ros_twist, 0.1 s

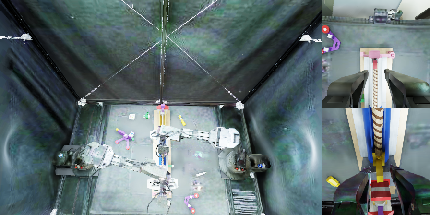R 144 -9 109, 14 0 -99, 0 100 0, 27. L -161 -11 158, -25 -1 -97, -1 100 0, 28. Camera -208 17 1216, 45 -1 -89, 2 -100 2

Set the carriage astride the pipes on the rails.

right_twist: {linear: {x: -0.007, y: 0.004, z: 0.069}, angular: {x: 0.03, y: 0.00, z: 0.03}}
right_gripper: {position: 0.028}
left_twist: {linear: {x: 0.000, y: 0.000, z: 0.000}, angular: {x: 0.00, y: 0.00, z: 0.00}}
left_gripper: {position: 0.028}
